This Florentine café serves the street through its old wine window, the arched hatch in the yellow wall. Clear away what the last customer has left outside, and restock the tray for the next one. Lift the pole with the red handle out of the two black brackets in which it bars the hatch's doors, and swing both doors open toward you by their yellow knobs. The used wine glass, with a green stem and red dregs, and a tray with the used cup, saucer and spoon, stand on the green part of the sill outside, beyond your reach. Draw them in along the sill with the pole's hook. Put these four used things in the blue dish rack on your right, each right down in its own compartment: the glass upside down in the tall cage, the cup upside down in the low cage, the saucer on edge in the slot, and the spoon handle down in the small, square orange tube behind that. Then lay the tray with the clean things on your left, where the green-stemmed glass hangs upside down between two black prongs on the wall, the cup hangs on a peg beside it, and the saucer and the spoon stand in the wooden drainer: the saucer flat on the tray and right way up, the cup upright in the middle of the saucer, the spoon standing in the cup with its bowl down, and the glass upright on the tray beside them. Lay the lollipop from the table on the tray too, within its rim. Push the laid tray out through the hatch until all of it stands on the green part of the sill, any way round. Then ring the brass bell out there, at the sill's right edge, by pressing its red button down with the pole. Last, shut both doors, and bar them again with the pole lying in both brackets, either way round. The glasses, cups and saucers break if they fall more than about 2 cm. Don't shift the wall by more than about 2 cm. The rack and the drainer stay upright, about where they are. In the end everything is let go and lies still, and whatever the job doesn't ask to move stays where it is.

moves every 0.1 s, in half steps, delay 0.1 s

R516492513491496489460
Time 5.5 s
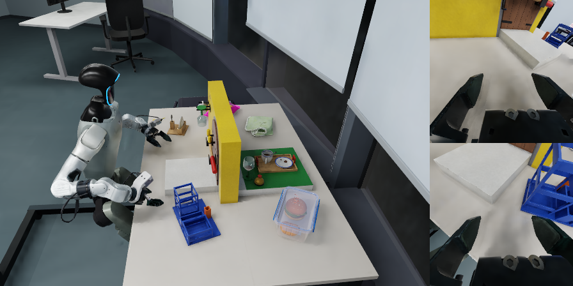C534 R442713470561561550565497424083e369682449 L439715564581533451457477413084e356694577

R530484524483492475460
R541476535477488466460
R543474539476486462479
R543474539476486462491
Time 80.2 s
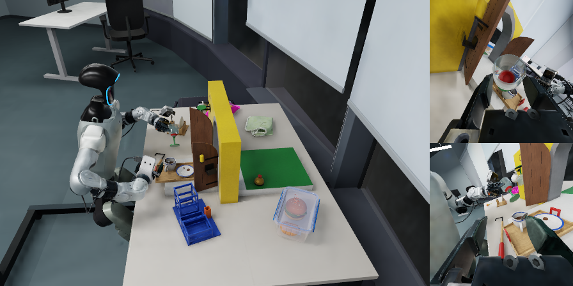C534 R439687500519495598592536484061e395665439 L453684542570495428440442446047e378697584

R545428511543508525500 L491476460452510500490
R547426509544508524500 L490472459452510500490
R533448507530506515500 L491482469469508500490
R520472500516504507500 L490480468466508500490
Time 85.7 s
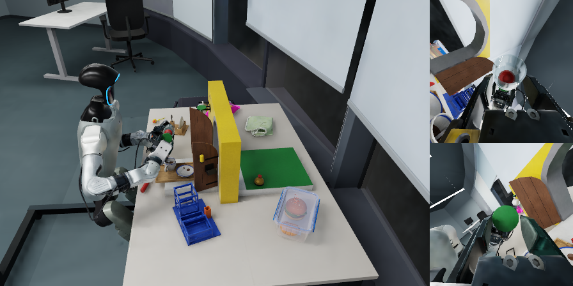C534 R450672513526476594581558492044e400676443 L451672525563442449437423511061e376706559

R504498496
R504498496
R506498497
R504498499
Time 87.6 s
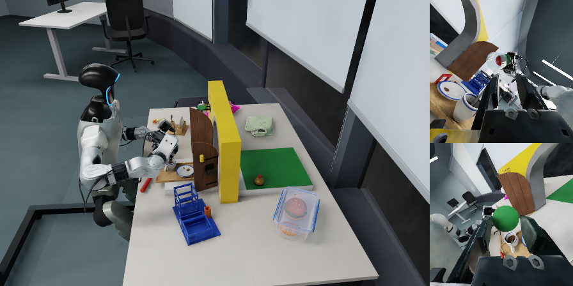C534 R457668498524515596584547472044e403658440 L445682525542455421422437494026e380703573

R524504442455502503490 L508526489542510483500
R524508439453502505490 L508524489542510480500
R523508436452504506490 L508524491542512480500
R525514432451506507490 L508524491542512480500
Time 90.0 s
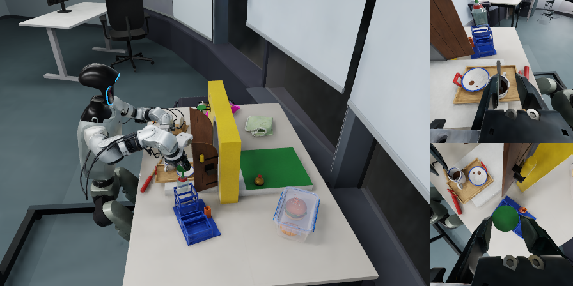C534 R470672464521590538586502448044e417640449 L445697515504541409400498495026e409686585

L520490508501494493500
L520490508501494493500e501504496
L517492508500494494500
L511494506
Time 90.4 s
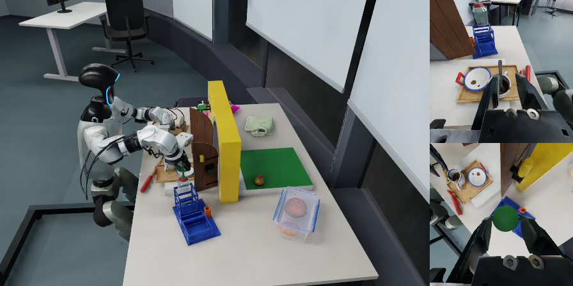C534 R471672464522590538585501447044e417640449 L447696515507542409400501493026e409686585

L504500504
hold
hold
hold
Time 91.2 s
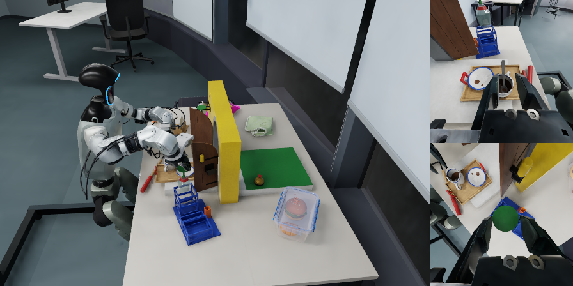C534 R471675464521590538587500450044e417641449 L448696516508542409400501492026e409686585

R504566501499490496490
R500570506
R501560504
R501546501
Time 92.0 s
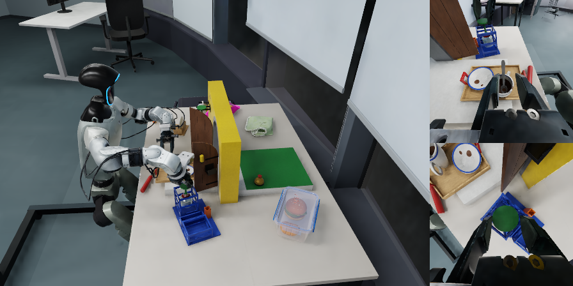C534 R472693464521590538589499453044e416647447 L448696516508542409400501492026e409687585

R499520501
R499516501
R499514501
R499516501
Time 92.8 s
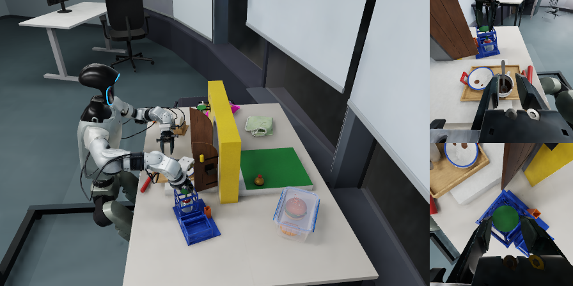C534 R472699464521590538589499454044e417649447 L448696516508542409400501492026e409687585

hold
hold
hold
hold
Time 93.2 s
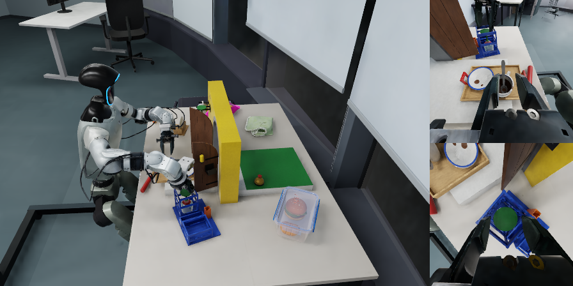C534 R472699464521590538589498454049e416649447 L448696516508542409400501492026e409687584

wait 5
L506506486500500503500
L508510474499498504500
L511514469500498506500
L510512482
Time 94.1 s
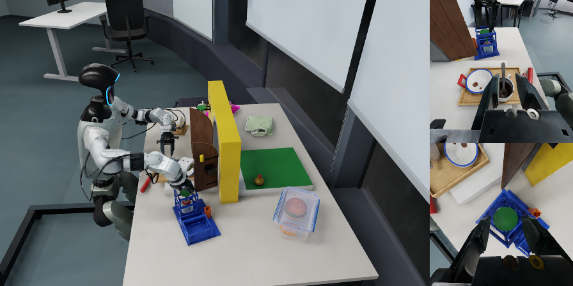C534 R471699464521590538589499454049e416649447 L449697512507541409400499492026e411688583

L507510484
L506508486501500501500
L506506483
L506506486
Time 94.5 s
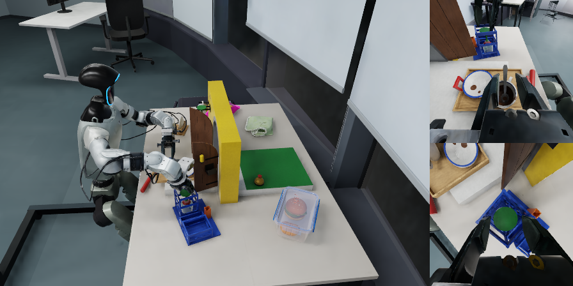C534 R471699464521590538589499454049e416649447 L450699509507541409400497491026e412688580

L504506484
L503504483
L503502486
L503502491501500499474
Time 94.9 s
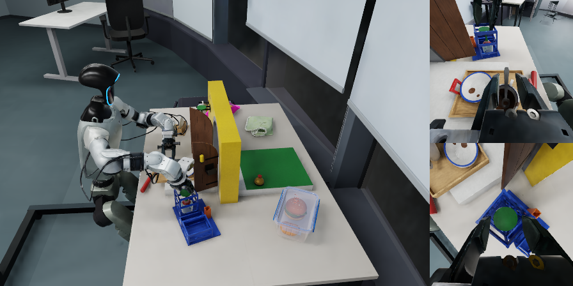C534 R471699464521590538589499454049e416649447 L450700507507541409400496491026e413689579

L501500496501500499474
L500498497500500500487
L500498497500500500493
L500498497500500500493
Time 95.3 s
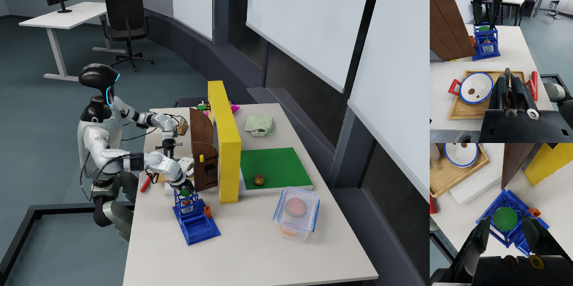C534 R471699464521590538589499454049e416649447 L450700507507542409400496491008e413689578

L500498497500500497493
hold
hold
hold
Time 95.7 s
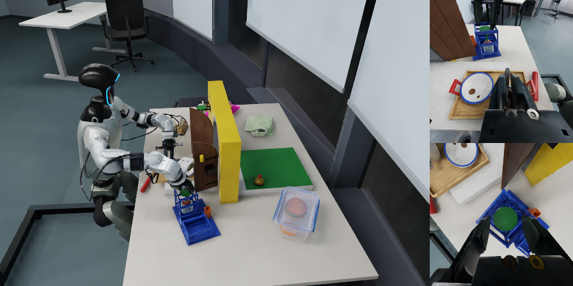C534 R471699464521590538589499454049e416649446 L450700507508542409401497490008e414689578

hold
R497486494 L500484497
R494470492 L500472494
R490442482 L501448490
R487422476 L500432486
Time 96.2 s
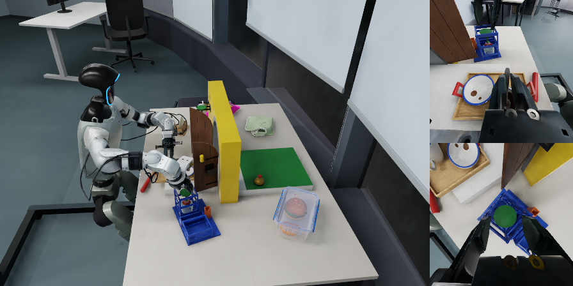C534 R471694463522590539589499454049e415647446 L451696506508542410400499491008e416687577

R486434480513502498479 L500432489503504497493
R487456490527504496479 L500442492507508490493
R492482509540504491488 L501466496514512480493
R496490521545504488500 L501486499518514473493
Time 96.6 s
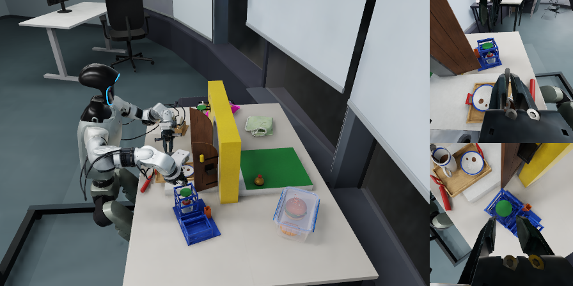C534 R468686459524584548587503451029e411645445 L451685503507545411400506495008e421681576

R502492527547504484500 L504500501521516467493
R504488527546504478500 L507498501522518463493
R503484528546502476500 L507498501521518462493
R503480528546502473500 L507498501522518463493
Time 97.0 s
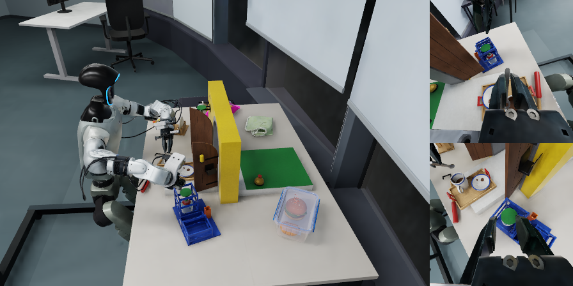C534 R467687462532567567586508450029e408647443 L451684503507554416404526509008e424675576

R500480534545500471500 L510498501522518463493
R499484535545502471500 L511496503522518463493
R493488535545502474500 L513498504521518462493
R490490535545504474500 L513496504521518462493
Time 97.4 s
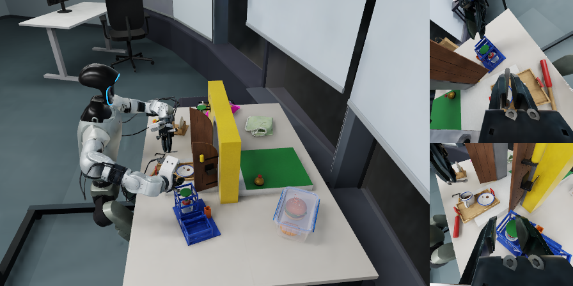C534 R466686468541543580587509451029e405650441 L451684503509563423414544525008e426670576

R486492534546506476500 L514496503524518462493
R482496536548506477500 L514494503524518462493
R478498531548508480500 L516496504522518463493
R475498529547510481500 L517496506522518463493
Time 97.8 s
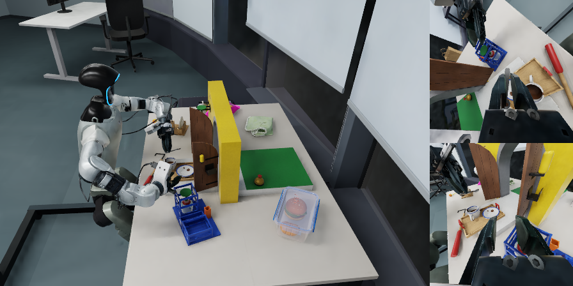C534 R463686474547515587587511451029e403655440 L452684502514570430430557543008e428665576

R472496523547514484500e479548493 L516494504522518463493
R470494521545514485500e473554493 L518494504522516463493
R473482521547514481500 L520494505522516463493
R476472524544514476500 L520494505522518463493
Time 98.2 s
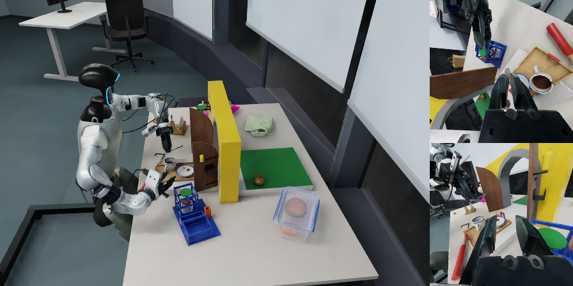C534 R457687477555489583583519447029e400663440 L452683502521575437450563559008e429660575

R469480520544514481500 L520494505524518464493
R468486516542516485500 L520494505524518464493
R468484516542516485500e461562512 L521492504524516464493
R466482517542516485500e456566519 L520492503522516463493
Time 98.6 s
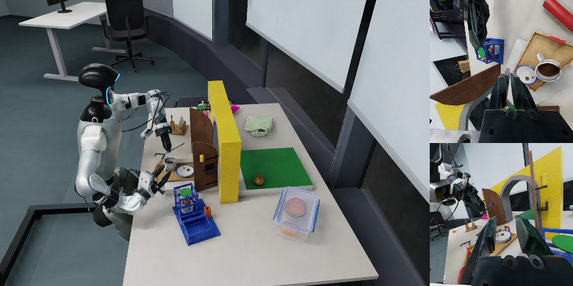C534 R453685480561463569579525444029e396672441 L453683502529578445473562574008e429656573

R466474520539512483500 L520492503521516467493
R472470520534508483500 L520492503518514470493
R475480517528506488500 L517492503515512476493
R482490513517502494500 L518492504507504484493
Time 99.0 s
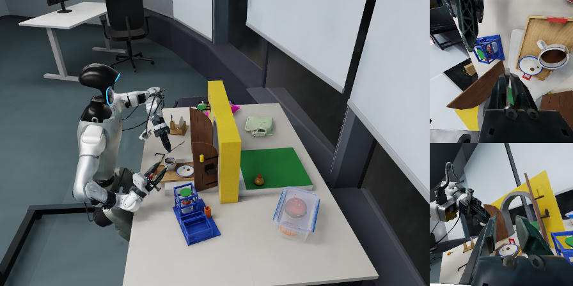C534 R449681481562444554576529443029e390681444 L454683502536579450494555583008e430653572

R482494513513502496500e477524514 L517492503507502487493
R480494514514502497500e475526517 L517490503507502487493
R480490517518502496500 L518490504508502483493
R480486517518500493500 L518490504508504483493
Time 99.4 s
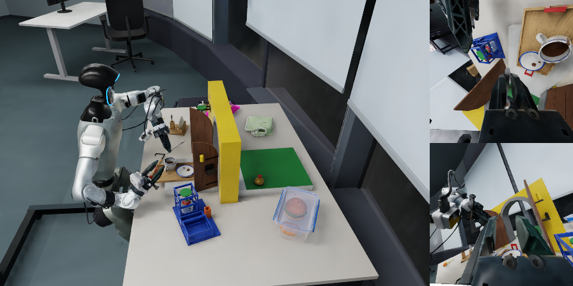C534 R447679482563438547575531442029e388686447 L454683502539579452501551586008e430651571

R479490516518502493500 L517490503507504484493
R483494511513500496500 L513490501504502490493
R486496511507496499500 L513492501500498494493
R490500510504494501500 L513490501499494496493
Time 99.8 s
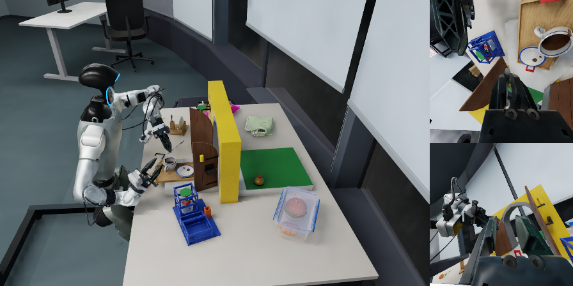C534 R446678483561433541575532442029e387688449 L454683502541579454507548588008e430651571

R490500510503494503500 L514490503497494497493
R492502509 L514490503497494497493
R492502509 L511492503
R494502509 L510492501
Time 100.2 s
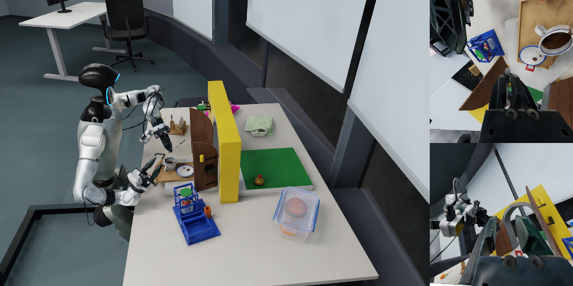C534 R446678483561433541575533443029e387688449 L456682502543578454506548588008e430650571

R496502507 L506496500
R497500506
hold
hold
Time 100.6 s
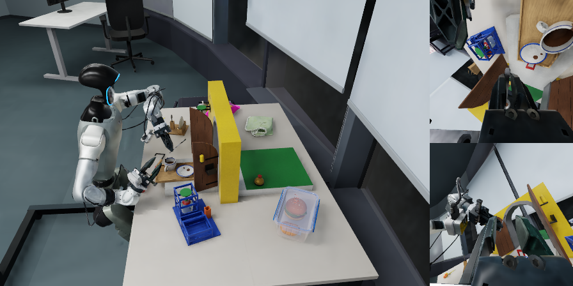C534 R445678484561433542576534444029e387688449 L456682502544578454506548587008e430650571

hold
L501498499510508490493
L504496499518516479493
L504498499527522470493
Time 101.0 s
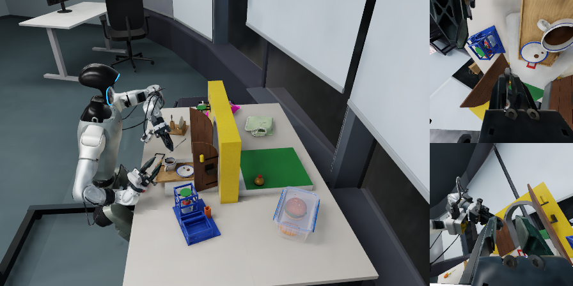C534 R445678484561433542576534444029e387688449 L457680502546576455512545589008e430649570

L504504501529524470493
L503504500531524469493
Re492506506 L504504501531524469493
Re490506507 L504504501531524469493
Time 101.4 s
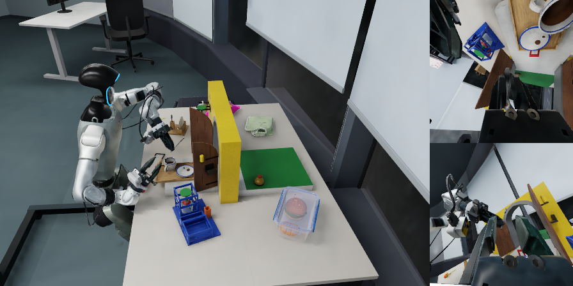C534 R445678484561433542576534444028e386688449 L458680501555573460532526591008e430646568

L504504501531524471493
L503504500531524471493
L503504500531522471493
L504502501532522470493
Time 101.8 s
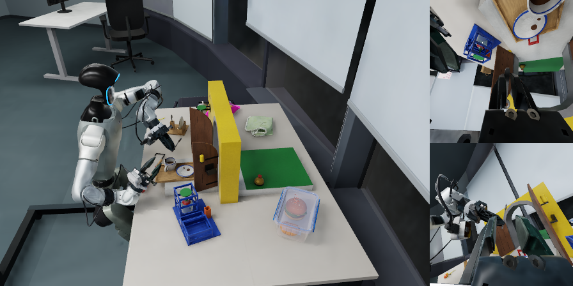C534 R445678484561433542576534444028e385689449 L458679501562569463548504588008e430642565

L504502501532522470493
L503504503532524470493
L501506501532524473493
L501504501534524471493
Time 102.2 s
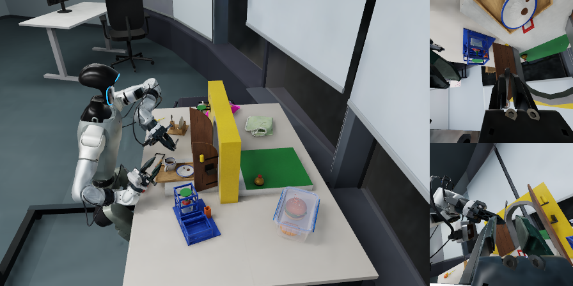C534 R445678484561433542576533444028e385689449 L459679501569563465558480579008e430639563

L501504501535524473493
L503504503534522471493
L503506503535522473493
L503506503535522473493
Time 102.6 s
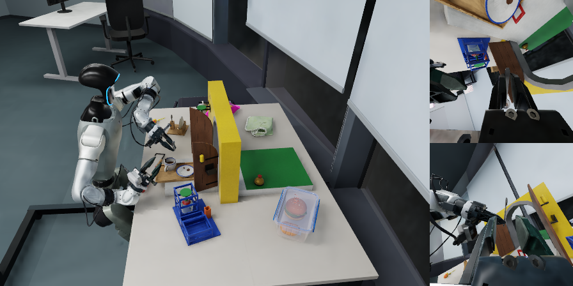C534 R445678484561433542576534444028e385689449 L459678500574557465563457564008e429636560

L504504504535522473493
L503504506535522473493
L503504506535520473493
L504504504537520471493
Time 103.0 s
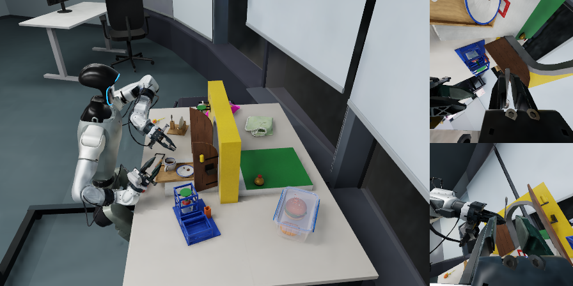C534 R445678484561433542576534444028e385689449 L459677500579551465562436546008e428633557

L506504506538520473493
L506502506538520473493
L504502507538520473493e497496486
L504502507537518471493e497496486
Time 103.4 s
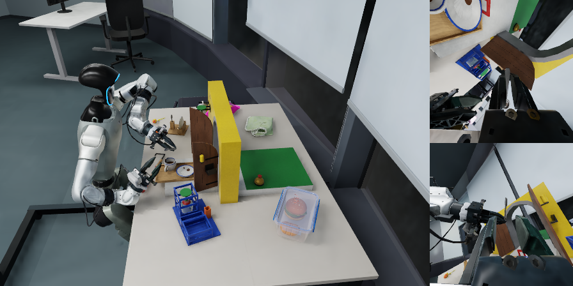C534 R445678484561433542576534444028e385689449 L459677499582545464555420523008e427631553

L506500506537518471493
L506498506537518471493
L507498507538518473493
L506500508538518473493
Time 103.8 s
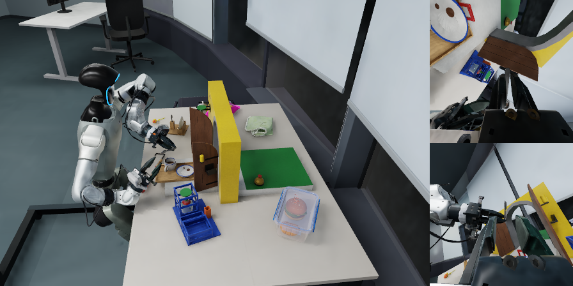C534 R445678484561433542576534444028e385689449 L459676499584539462542409500008e425629550

L507500507538518473493
L506502508527512481493
L507502510514504489493
L509504511507498496493
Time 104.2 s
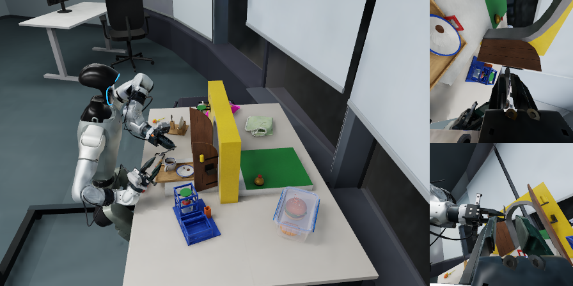C534 R445678484561433542576534444028e385689449 L459675498584535459532406484008e424628548

L509504511
L507504510
L507504510
L507502507
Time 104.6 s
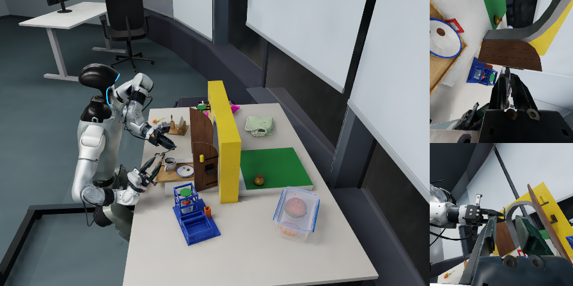C534 R445678484561433542576534444028e385689449 L460675499585535460531407482008e424628547

L504502504
hold
hold
hold
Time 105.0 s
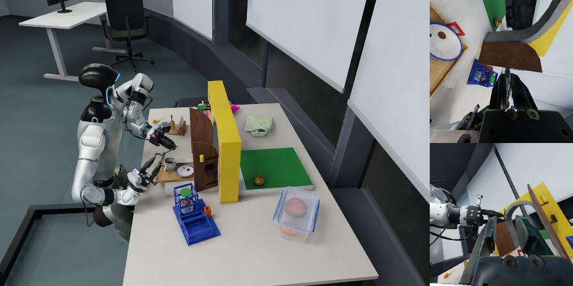C534 R445678484561433542576534444028e385689450 L460675499585535461530406482008e424628547

hold
R509494508503500500500
R516490515506500500500
R517488522507498501500
R516486521
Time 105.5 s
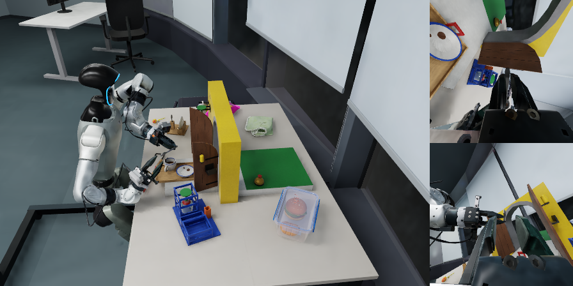C534 R447677486562432540575535444028e387690450 L460675499585535461530406482008e424628547

R514484517
R514480514
R514478514
R509484511499498499471
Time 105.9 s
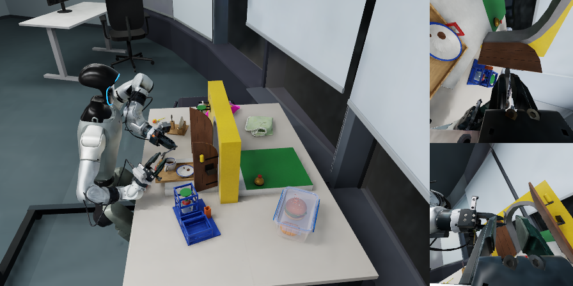C534 R450674488562432539575537445028e389690451 L460675499585535461530406482008e424628547

R503490506499498499471
R500496503499498499485
R500494503500498497495
R500494503
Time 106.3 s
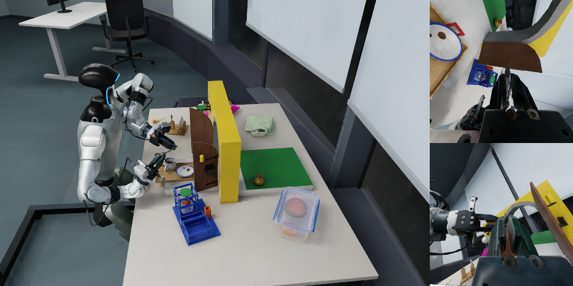C534 R451674489562433540575537445005e390690450 L460675500585535461530406482008e424628547

R500494503
R499496501
R499496501
R499496501
R499496501
hold
